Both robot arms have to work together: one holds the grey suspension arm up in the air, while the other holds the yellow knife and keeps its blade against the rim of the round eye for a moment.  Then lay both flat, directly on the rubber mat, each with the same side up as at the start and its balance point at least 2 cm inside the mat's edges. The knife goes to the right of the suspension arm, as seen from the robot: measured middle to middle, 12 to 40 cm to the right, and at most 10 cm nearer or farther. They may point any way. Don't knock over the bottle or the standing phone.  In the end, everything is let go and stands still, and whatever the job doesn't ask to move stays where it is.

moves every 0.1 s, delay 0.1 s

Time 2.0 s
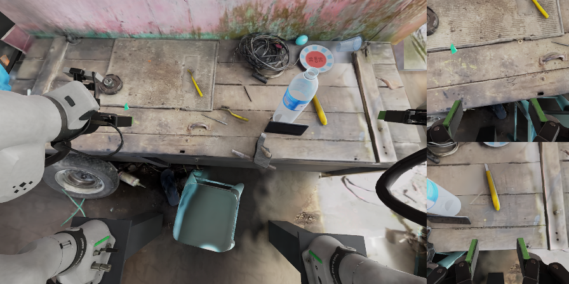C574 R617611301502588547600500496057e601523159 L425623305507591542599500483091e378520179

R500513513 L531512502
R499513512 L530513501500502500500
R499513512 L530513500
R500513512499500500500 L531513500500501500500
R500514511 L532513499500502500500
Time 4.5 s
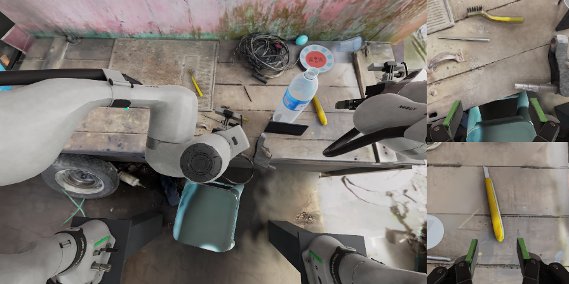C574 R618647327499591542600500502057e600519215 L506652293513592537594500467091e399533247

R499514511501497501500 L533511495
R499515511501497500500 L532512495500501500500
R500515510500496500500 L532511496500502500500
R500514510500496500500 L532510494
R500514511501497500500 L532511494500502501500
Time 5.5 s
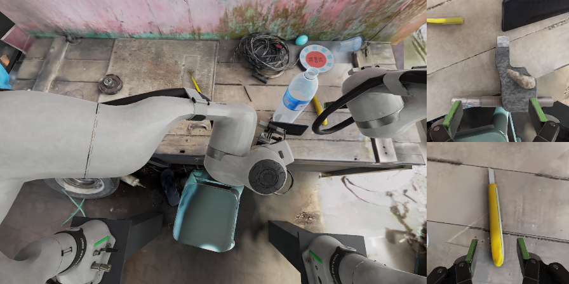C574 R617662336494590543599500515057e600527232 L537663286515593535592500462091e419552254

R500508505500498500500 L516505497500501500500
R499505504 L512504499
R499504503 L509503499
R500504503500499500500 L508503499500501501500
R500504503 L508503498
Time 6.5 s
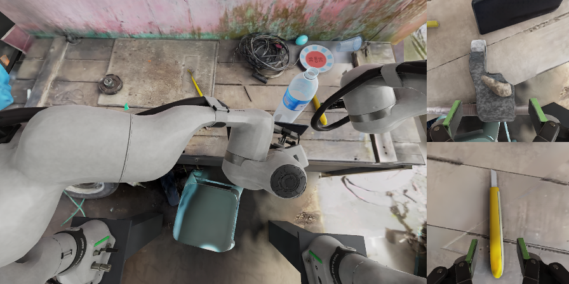C574 R617666339492590543598500518057e601530237 L546666284515593535592500460091e427559253

hold
hold
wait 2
R499506501 L499505499500501500500
R498511503 L497511499500502500500
R498519505 L498520500
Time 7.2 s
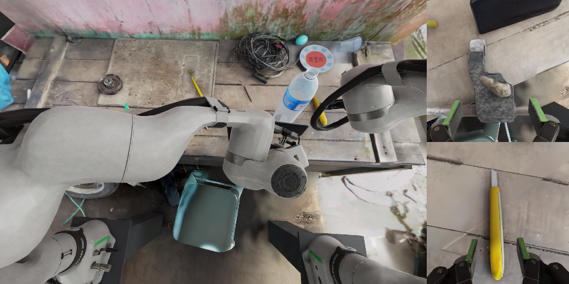C574 R616668339492590543598500518057e602532239 L545668284515593534591501459091e427560254

R499520506 L500522502
R500514504 L501515502500501499500
R500510503 L502510502
R499508503 L501509503
R499511502 L501512502
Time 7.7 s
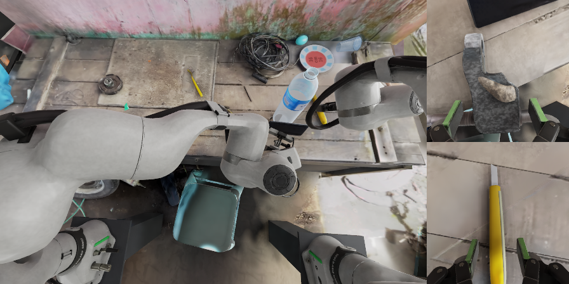C574 R616676341492590543598500518057e604536245 L545675285516593534591500458091e428564255

R500510503 L503511502
R500507502 L503507502
R500505502 L502507502
R500506502 L501508502
R500507503 L501508502
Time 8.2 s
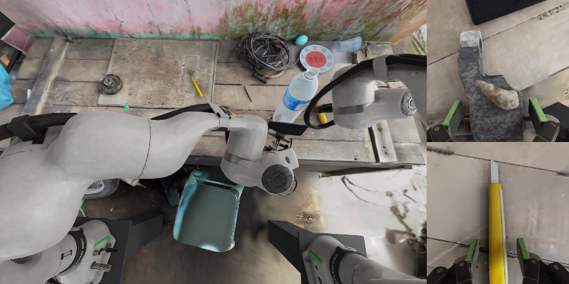C574 R616680342492590543598500518057e606539248 L545680285516593533591500458091e430566255

R500505502 L502505502
L502502501
hold
hold
hold
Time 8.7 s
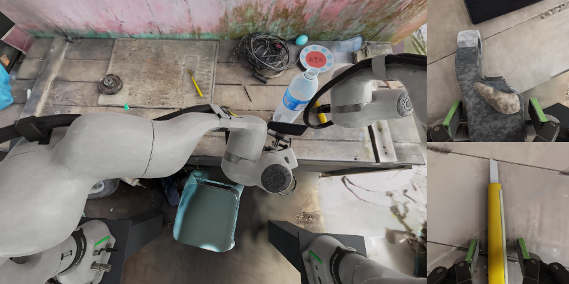C574 R616681342492590543598500518057e607541249 L546681286516593534591500458091e430567255

hold
hold
hold
R500499500500500500460 L500500500500500500460
R500499500500500500460 L500500500500500500460
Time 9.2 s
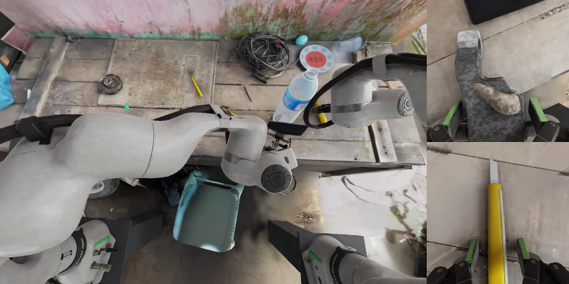C574 R616681342492590543598500518053e607540249 L546681286516593534591500458088e430567255

R500500499500500500460 L500500500500500500460
R500501499499500501460 L500500500500500500460
R500500500500500500469 L500500500500500500460
R501501500500500500478 L500500500500500500460
R500501500500500500478 L500500500500500500460
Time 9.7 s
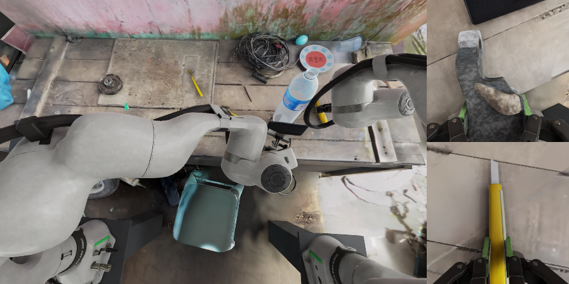C574 R616681342492590543598500518022e607540249 L546681286516593534591500458066e430567255

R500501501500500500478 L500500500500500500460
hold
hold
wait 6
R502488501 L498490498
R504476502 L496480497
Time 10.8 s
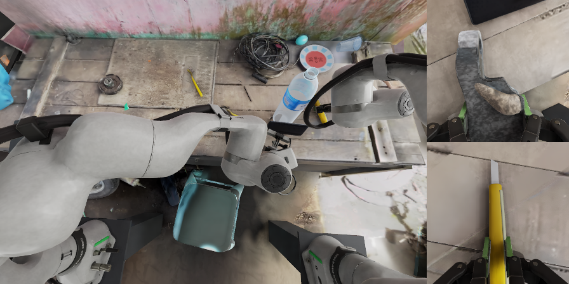C574 R616680342493590543598500518022e606538247 L546681286516593534591500458066e429565255

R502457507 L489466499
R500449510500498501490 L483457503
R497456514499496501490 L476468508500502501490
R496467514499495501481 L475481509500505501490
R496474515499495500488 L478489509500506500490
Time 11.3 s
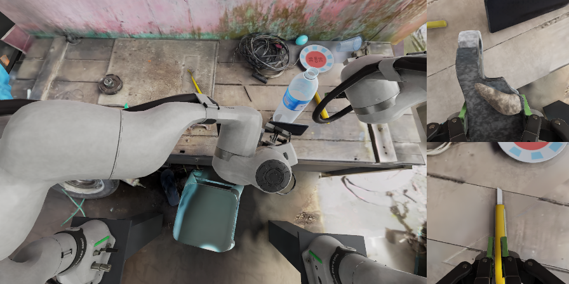C574 R616659349490590543597500523006e600531238 L537667288516593534589501455066e423555254

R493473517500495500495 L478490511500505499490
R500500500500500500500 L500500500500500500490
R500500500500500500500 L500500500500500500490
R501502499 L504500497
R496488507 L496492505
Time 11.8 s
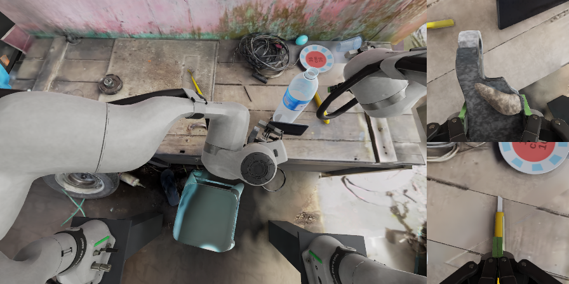C574 R615655354489590543597499526001e599531238 L534668288518593532588500452066e419553255

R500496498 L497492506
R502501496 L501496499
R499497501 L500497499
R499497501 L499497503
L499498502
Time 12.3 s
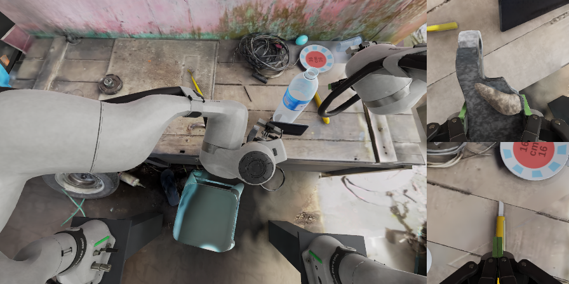C574 R615654353489590543596500526001e599530237 L533666290518593533588500452066e418552255

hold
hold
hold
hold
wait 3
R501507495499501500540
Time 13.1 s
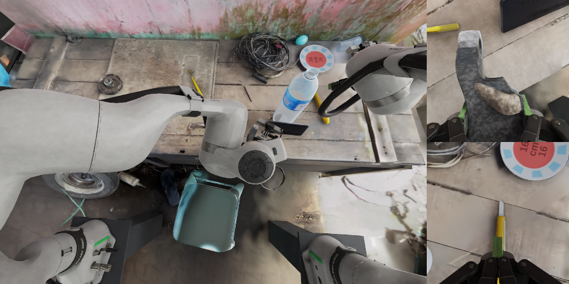C574 R615654353489590543596500526001e599530237 L533666290518593533588500452066e418551255

R503514491498501500540
R505524486497502499540
R506528485498503499540
R506530483497503499532
R506525485498503500522
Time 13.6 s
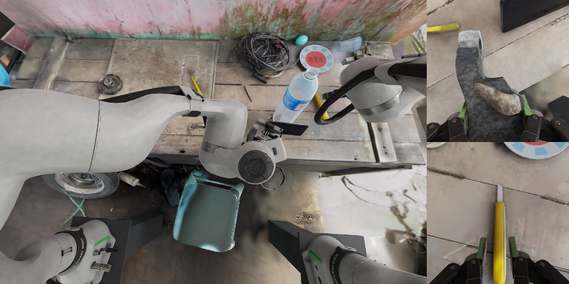C574 R617666345491592538597500522045e600532240 L533666290518593533588500452066e418551255

R505515492499502500512
R502514497
R500516499499500500500
R501517500
R502513501
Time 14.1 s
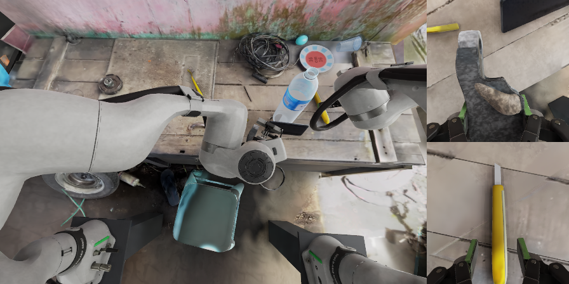C574 R618674342491593536598501521057e602535243 L533666290518593533588500452066e418551255

R501508501
R500506500
R500506502
R500507503
R500509503
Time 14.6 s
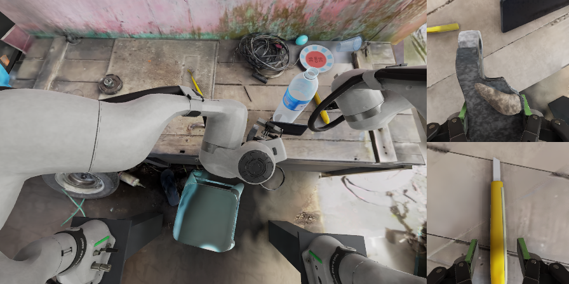C574 R618677342491593536598501521057e603537246 L533666290518593533588500452066e418551255

R501509503
R500506503
R500502502
hold
hold
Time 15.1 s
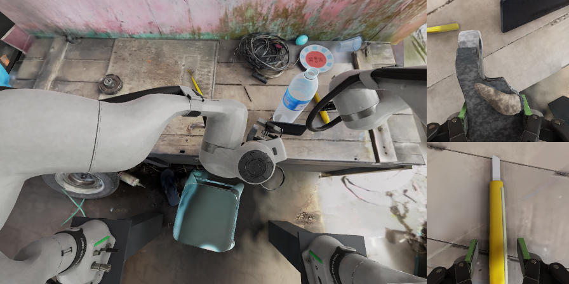C574 R618680342491593536598501521057e603539247 L533666290518593533588500452066e418551255

hold
R500501501500501499460
R500501501500501499460
R500501501500500500460
R501501500500500500460
R501500500500500500469
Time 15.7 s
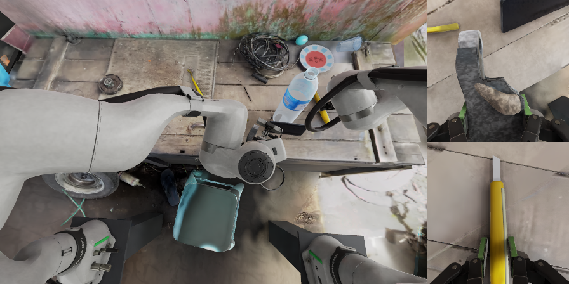C574 R619680343492593536598501520023e603539248 L533666290518593533588500452066e418551255

R499500500500500500478
R499500500500500500478
R501500500500500500478
hold
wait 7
R499500500500500500514
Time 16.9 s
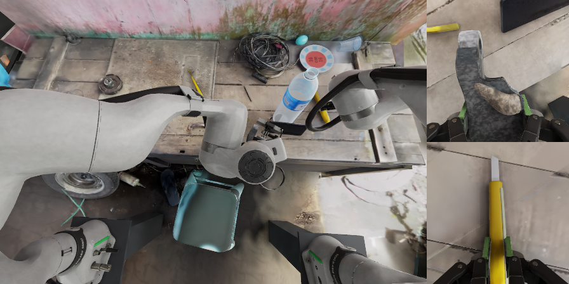C574 R619680343492593536598501520022e603539248 L533666290518593533588500452066e418551255

R499500500500500500509
R499500500500500500509
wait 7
R500502500
R500504501
R500504501
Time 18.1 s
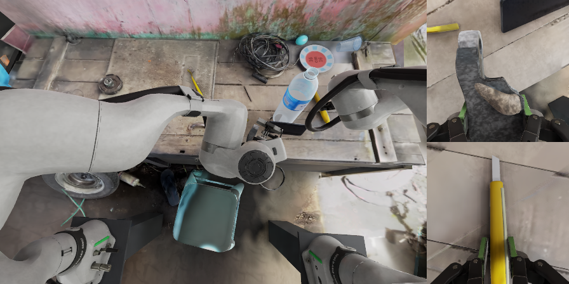C574 R618681343492593536598501520031e603539248 L533666290518593533588500452066e418551255

R501502502
hold
hold
hold
hold
R500500500500500500470
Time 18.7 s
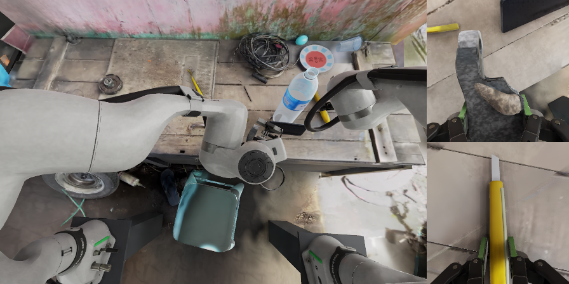C574 R618681343492593536598501520031e603540248 L533666290518593533588500452066e418551255

R500500500500500500470
R499500500500500500473
R499500500500500500478
R499500500500500500478
R500500500500500500478
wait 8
R501487501 L493499505500501500490
R503475503 L485498509500503500490
